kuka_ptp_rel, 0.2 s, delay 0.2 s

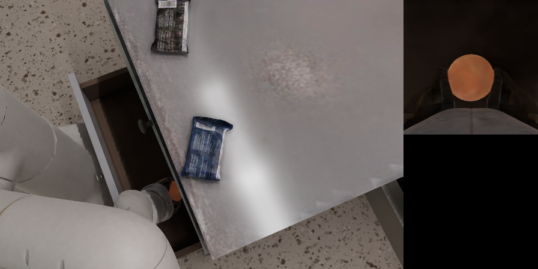R joints -21 54 48 142 37 -35 -41, 286 -107 -458, 35 33 -88, 19 -94 -27, 58. Camera 329 -299 625, 6 30 -95, 98 -19 0

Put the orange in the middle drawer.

PTP_REL {A1 -0.42, A2 -0.07, A3 -0.09, A4 -0.22, A5 -0.71, A6 0.68, A7 0.16}
GRIP(85.2)
